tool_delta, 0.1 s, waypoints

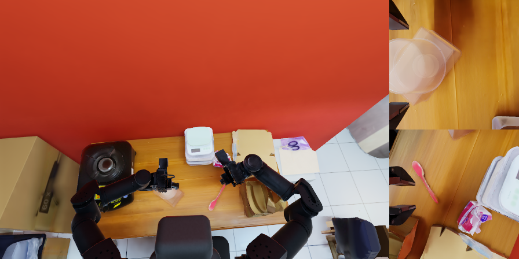R 156 1118 292, -5 99 10, 89 0 46, 33. L -172 1235 275, 0 100 -1, 100 0 3, 107. Camera 1329, -1 88 47, 100 1 0

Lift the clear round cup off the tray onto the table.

R500500499501500500499 L500501506500500501480
